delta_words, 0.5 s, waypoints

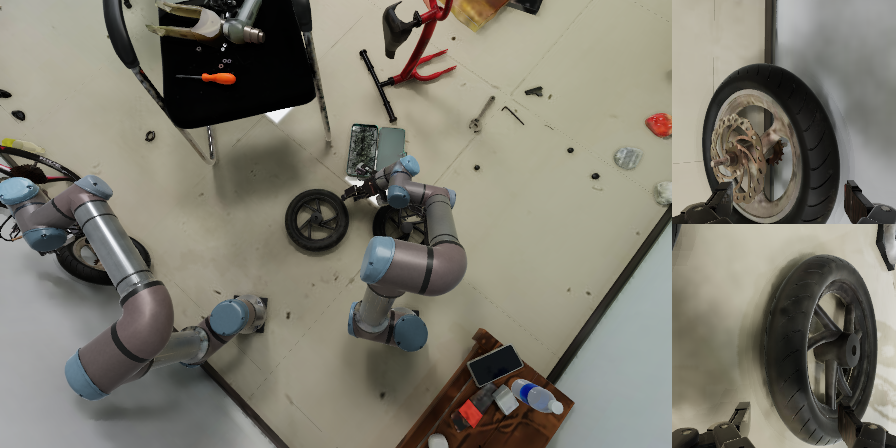R 3 1264 384, -71 68 -17, -66 -73 -16, 72. L -908 1009 158, -27 91 -30, -60 -41 -69, 88. Camera 1334, -4 98 21, 100 4 0

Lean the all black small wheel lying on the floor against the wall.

R left 21 down 29 near 53 tipaway 0 open 1 L right 0
